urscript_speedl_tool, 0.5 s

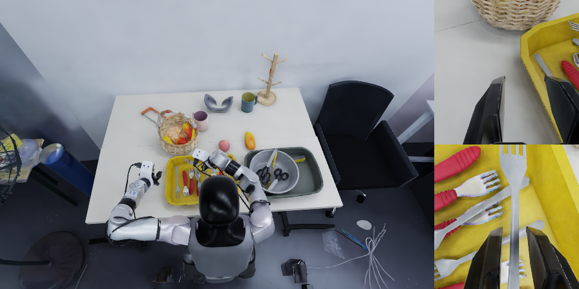R -67 1008 542, -45 87 22, 35 -5 94, 18. L -272 950 487, 22 57 79, 97 -1 -25, 33. Camera 1071, 0 83 55, 100 0 0

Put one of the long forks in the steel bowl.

speedl(in_tool([-0.136, 0.055, -0.147, 0.14, -0.28, -0.77]), a=5) # right
rq_move(255) # right
speedl(in_tool([0.000, 0.000, 0.000, 0.00, 0.00, 0.00]), a=5) # left
rq_move(156) # left
